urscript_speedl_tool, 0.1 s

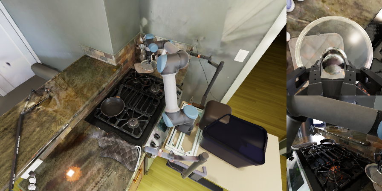R 61 940 1282, 1 100 0, 11 0 -99, 40. Camera 1072, 0 76 65, 100 0 0

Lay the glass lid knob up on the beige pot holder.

speedl(in_tool([-0.032, -0.040, 0.036, 0.00, 0.00, 0.00]), a=5)
rq_move(255)
